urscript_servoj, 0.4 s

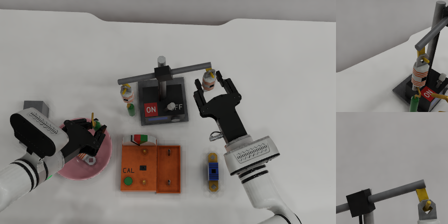R joints 6 112 -140 -65 -132 41 161, 445 -87 208, 91 41 0, 41 -91 0, 41. L joints -20 -65 154 118 14 -28 -79, 348 147 181, 61 -45 -65, -60 -80 0, 17. Camera 103 -10 1057, 31 1 -95, 3 -100 0
servoj([0.1044, 1.9571, -2.4381, -1.1317, -2.3007, 0.7177, 2.8167]) # right
rq_move(80) # right
servoj([-0.3508, -1.1411, 2.6955, 2.0539, 0.2478, -0.4821, -1.3733]) # left
rq_move(183) # left

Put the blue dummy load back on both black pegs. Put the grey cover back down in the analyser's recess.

servoj([0.0434, 1.9173, -2.4728, -1.1849, -2.3127, 0.7423, 2.8146]) # right
rq_move(75) # right
servoj([-0.4848, -1.3221, 2.6993, 2.0729, 0.1170, -0.7250, -1.2873]) # left
rq_move(255) # left
